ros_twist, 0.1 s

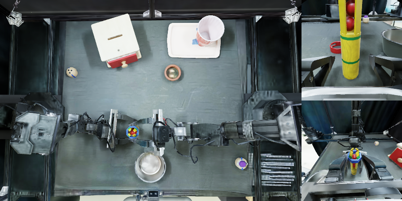R -53 70 153, -3 98 -20, 100 3 0, 41. L -55 67 35, -11 -99 -12, -99 11 0, 61. Camera 3 -6 849, 8 1 -100, 0 -100 -1

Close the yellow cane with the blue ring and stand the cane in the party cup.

right_twist: {linear: {x: 0.001, y: -0.014, z: -0.020}, angular: {x: -0.05, y: 0.02, z: 0.01}}
right_gripper: {position: 0.000}
left_twist: {linear: {x: 0.000, y: 0.000, z: 0.000}, angular: {x: 0.00, y: 0.01, z: -0.03}}
left_gripper: {position: 0.062}
